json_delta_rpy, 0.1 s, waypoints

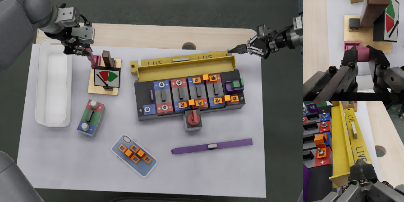R 586 -190 103, -6 85 -52, 100 7 -1, 0. L 551 251 134, -2 -35 -94, -100 4 0, 16. Camera 108 43 1230, 26 1 -97, 4 -100 0

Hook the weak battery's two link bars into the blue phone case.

{"right": {"position": {"x": 0.1, "y": 0.2, "z": -0.1}, "rotation": {"roll": 0.0, "pitch": 0.0, "yaw": 0.1}}, "left": {"position": {"x": 0.0, "y": -0.6, "z": -4.9}, "rotation": {"roll": -0.1, "pitch": -0.1, "yaw": -0.9}, "grip": 0.00}}
